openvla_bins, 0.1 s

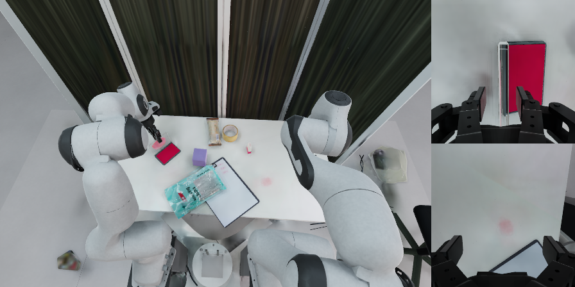R 341 38 915, 2 50 87, -3 87 -50, 85. L -308 -28 1220, 26 68 69, 66 39 -64, 34. Camera 1120, -1 -50 -87

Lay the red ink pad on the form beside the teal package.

128 128 128 128 128 128 255 128 128 128 128 128 128 102
